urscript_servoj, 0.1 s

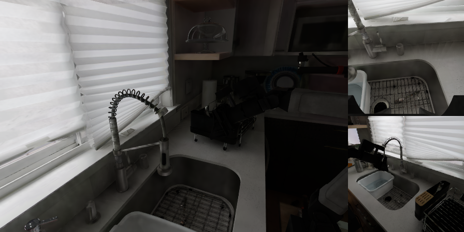R joints -16 73 72 -32 -8 -5, 359 -81 256, 84 -10 -54, -12 -99 0, 46. Camera 239 524 565, 40 -84 -36, -90 -42 -2
servoj([-0.2764, 1.2732, 1.2534, -0.5596, -0.1367, -0.0810])
rq_move(98)

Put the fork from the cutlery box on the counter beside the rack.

servoj([-0.3883, 1.3365, 1.2299, -0.4703, -0.2390, -0.1373])
rq_move(97)
